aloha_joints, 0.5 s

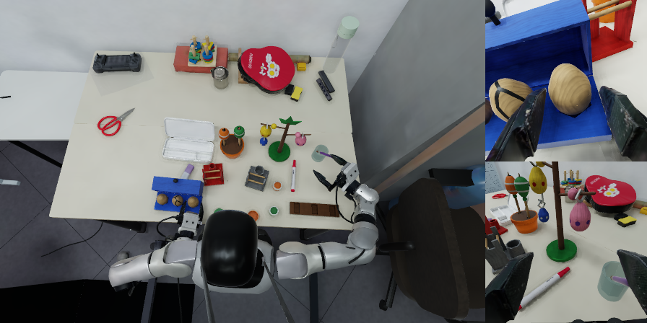R joints -35 -86 65 27 99 -31 61, 324 -279 151, 69 71 -17, 72 -70 -1, 82. L joints 23 69 -51 -32 -16 -20 57, 180 177 36, 96 -5 -26, -12 -97 -23, 52. Camera -5 -18 1004, 35 2 -94, 6 -100 0
[0.408, 1.197, -0.888, -0.565, -0.285, -0.345, 1.002, 0.63, -0.613, -1.502, 1.131, 0.476, 1.720, -0.540, 1.073, 1.00]

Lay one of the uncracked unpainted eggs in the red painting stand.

[0.384, 1.186, -0.881, -0.556, -0.308, -0.330, 1.001, 0.00, -0.613, -1.502, 1.131, 0.476, 1.720, -0.540, 1.073, 1.00]
